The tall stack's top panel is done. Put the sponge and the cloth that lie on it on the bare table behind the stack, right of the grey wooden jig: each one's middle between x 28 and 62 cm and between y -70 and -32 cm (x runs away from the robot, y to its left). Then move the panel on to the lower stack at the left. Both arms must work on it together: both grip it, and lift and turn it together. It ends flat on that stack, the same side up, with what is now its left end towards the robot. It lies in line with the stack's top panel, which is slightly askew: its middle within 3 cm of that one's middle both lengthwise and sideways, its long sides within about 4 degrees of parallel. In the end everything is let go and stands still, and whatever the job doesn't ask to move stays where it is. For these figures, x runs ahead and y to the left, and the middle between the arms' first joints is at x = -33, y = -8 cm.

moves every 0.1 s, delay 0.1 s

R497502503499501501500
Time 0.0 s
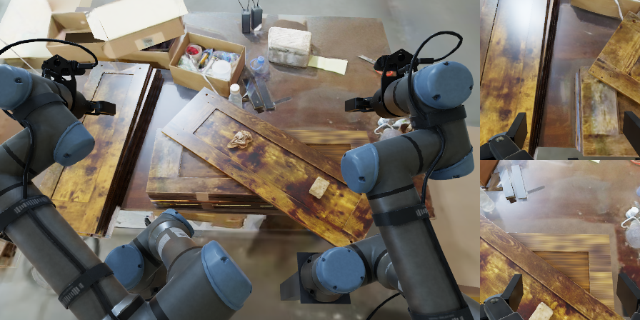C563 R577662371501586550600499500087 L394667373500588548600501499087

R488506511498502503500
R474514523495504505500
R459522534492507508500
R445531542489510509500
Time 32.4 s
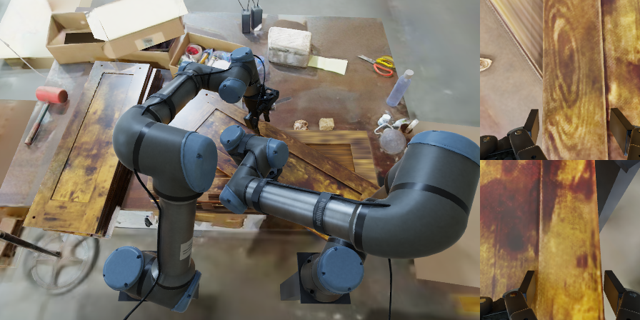C563 R520748342542588478442508419067 L514748411526592472442492419067

hold
L500502500
R500501500 L500502499
R500502500 L500503499
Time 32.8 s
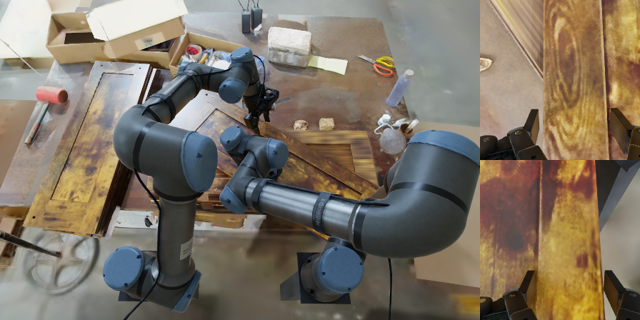C563 R520748342542588478442508419067 L514748411526592472442492419067

R500502500 L500502500
L500502500
R500501500
R500502500 L500501500
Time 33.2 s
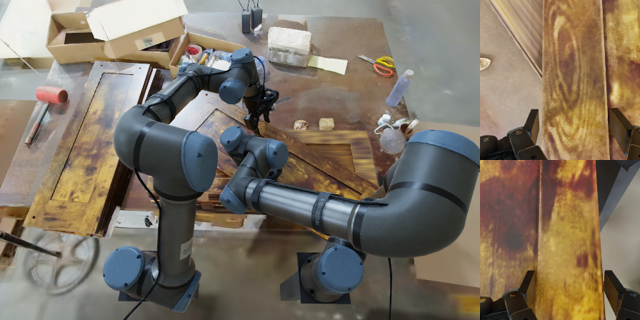C563 R520749342542588478442508419067 L514749411526592472442492419067

R500502500
L500502500
R500500500 L500500500
hold
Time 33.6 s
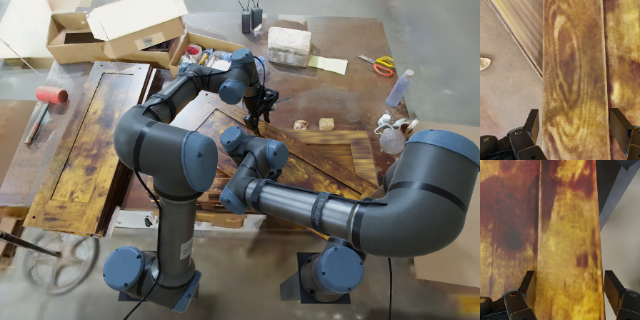C563 R520749342542588478442508419067 L514749411526592472442492419067

R500499500
R500498500
R500497499
R499497500
R499498500 L500500500
hold
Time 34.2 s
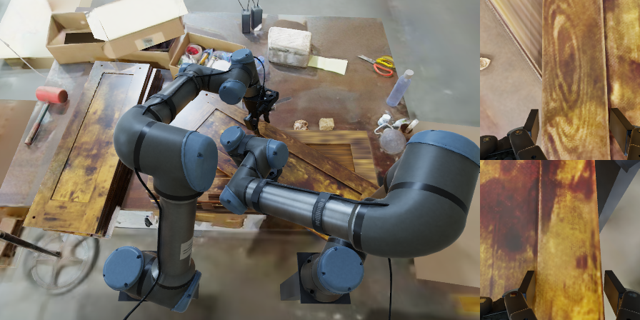C563 R520748342542588478442508419067 L514749411526592472442492419067

L500501500
hold
L500502500
L500502500
L500502500
L500503500
L500503500
L500500500
hold
L500499500
hold
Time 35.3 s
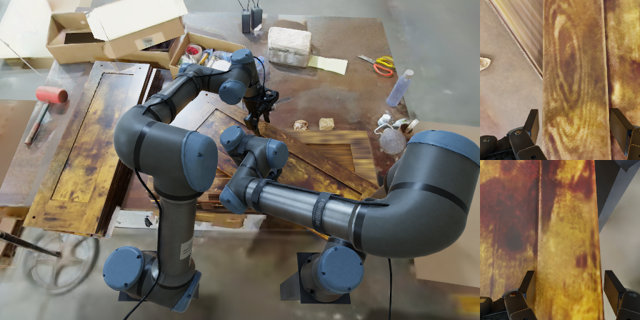C563 R520748342542588478442508419067 L514750411526592472442492419068

hold
L500499500
R500501500500500500460 L500499500500500500460
R500501500500500500460 L500499500500500500460
R500501500500500500460 L500499500500500500460
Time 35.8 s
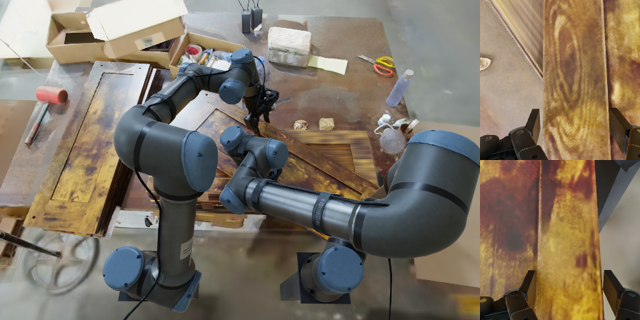C563 R520748342542588478442508419062 L514749411526592472442492419062

R500501500500500500460 L500499501501500500460
R500501500500500500460 L500499501501500500460
R500501500500500500460 L500499501501500500460
hold
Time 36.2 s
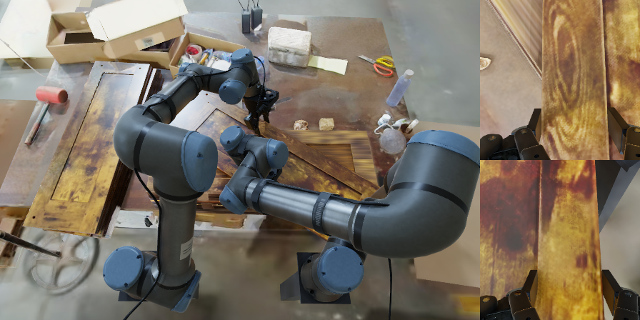C563 R520748342542588478442508419062 L514749411526592472442492419062

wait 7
R500496499 L500495500
R500492499 L500491500
R505493503500497500490 L496492504500497500490
R509496508500493500490 L493494508500493500490
R511499510500492500490 L491497510500492500490
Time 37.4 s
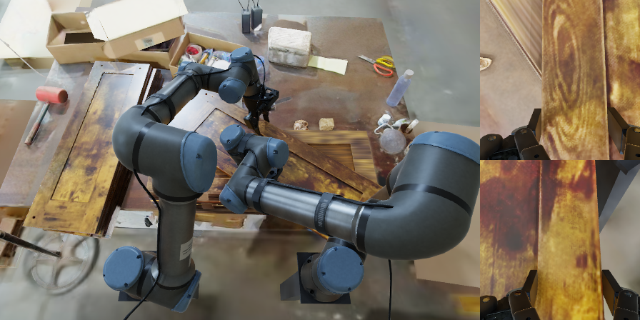C563 R521746344543588480446508416062 L512748413527592473446491416062

R512499509500491500490 L490497507500491499490
R513500509500491500490 L490498506501490499490
R515500510500489500490 L487498506501488499490
R511500507500492500490 L491498504501492500490
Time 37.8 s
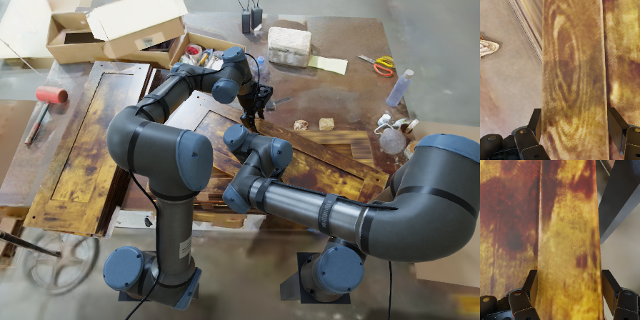C563 R525746347545588485455508411062 L509748414530592477455492411062

R510499508500492500490 L491497503500492500490
R511499509500491500490 L491496503500492500490
R514498511500489500490 L488496504500489500490
R511499509500492500490 L491496503500492499490
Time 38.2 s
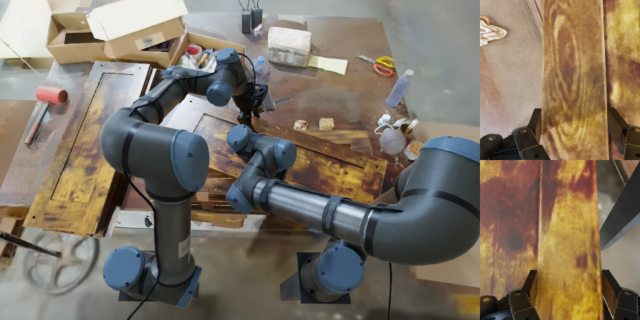C563 R529746350546588491466508406062 L505747415533592480467492406062

R511498509500492500490 L491496502500492499490
R511497509500491500490 L490494502500491500490
R513495511500489499490 L489493501500489500490
R510496509500492499490 L491494501501491500490
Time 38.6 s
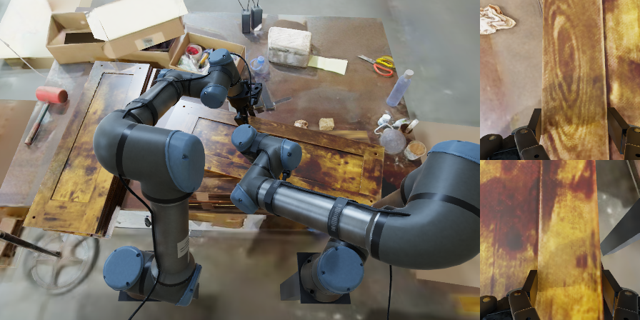C563 R533745354547588496477508403062 L501746416535592484477492403062

R511497508500491500490 L490495498501491499490
R512497508500489500490 L489496495500489500490
R514497509500488500490 L488496494500488500490
R512498509500489500490 L489497494500489500490
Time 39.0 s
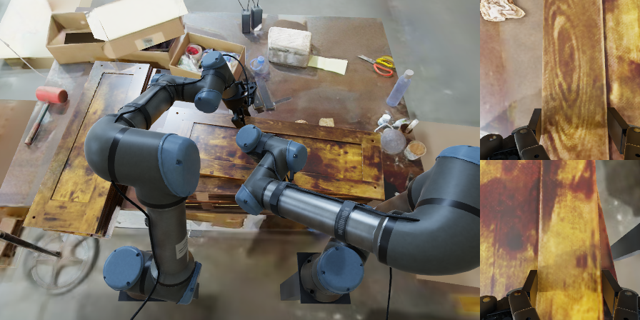C563 R537744357548588502490507401062 L497745414536593489491492401062

R511500508501490501490 L490497494500490499490
R510500508501490500490 L490498493500490500490
R509500507501492500490 L492498494500492500490
R508500506500493500490 L493499494501493500490
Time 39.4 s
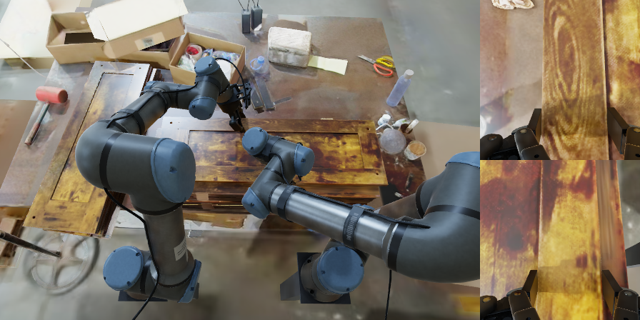C563 R540744359547588507501508400062 L494745412537593493502492400062

R507501506500493500490 L494499495500493499490
R507501506500493499490 L494500494500493500490
R506501506500494500490 L495500495500494500490
R505501505500495500490 L496500496501495500490
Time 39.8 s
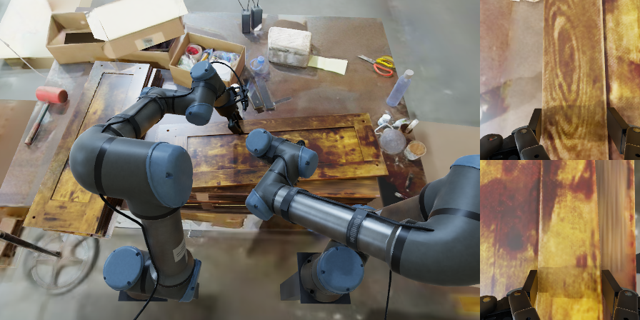C563 R542744361546588511509507401062 L492745410538593496510492401062

R505501505500495500490 L496500496500495499490
R504500504501496500490 L497499497500496500490
R504500504501497500490 L498499497500497500490
R503501504501497500490 L498499498501497500490
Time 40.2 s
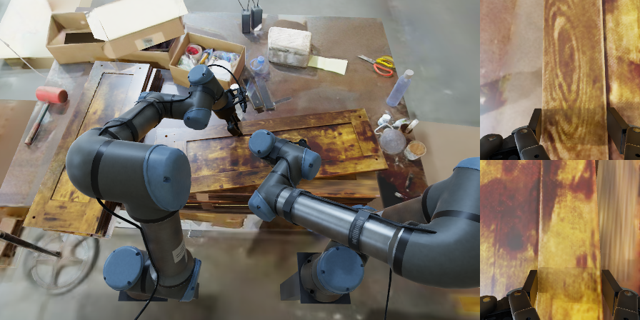C563 R543744362545588513513508401062 L491745409538593498514492401062

R503501504500497500490 L498500497500497500490
R503502504500497500490 L498500497500497500490
R503501503500497500490 L499499497
R502501503 L499500497500498499490
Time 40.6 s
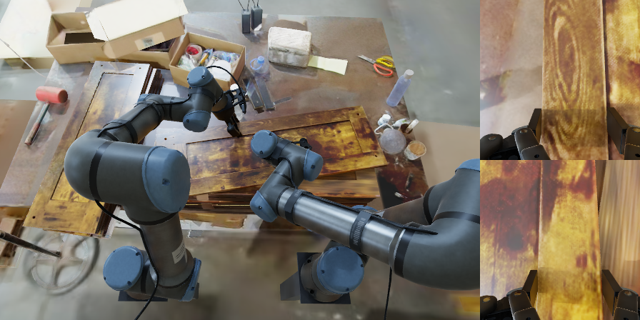C563 R544745363545588515517508402062 L490746408538593499518492402062

R502500503500498500490 L499499497500498499490
R502500503500498500490 L499499498500497499490
R502501503 L499499498
R502501503501497500490 L499500498500498500490
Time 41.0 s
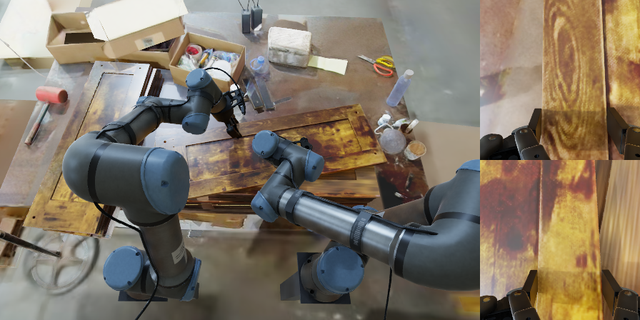C563 R544745364544588515519507402062 L490746407538592500520492402062

R502501503 L499500498500498500490
R502500503501497500490 L498500497500497500490
R502500503 L498499498
R502501503500498500490 L498499498501498500490
